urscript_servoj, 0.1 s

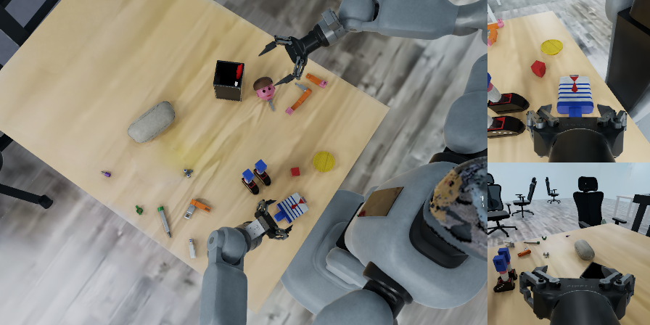R joints -22 15 -33 95 61 -1 -40, 514 -220 220, 47 80 -38, 86 -50 0, 101. L joints 12 -26 65 -110 -24 4 47, 242 73 32, -25 -64 -73, -93 37 -1, 89. Camera 251 250 1356, 14 -18 -97, -82 -57 -1
servoj([-0.3790, 0.2601, -0.5809, 1.6614, 1.0678, -0.0109, -0.6989]) # right
rq_move(2) # right
servoj([0.2080, -0.4474, 1.1411, -1.9285, -0.4107, 0.0665, 0.8235]) # left
rq_move(32) # left

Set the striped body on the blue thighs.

servoj([0.2169, -0.4607, 1.1458, -1.9221, -0.4052, 0.0723, 0.8093]) # left
rq_move(31) # left
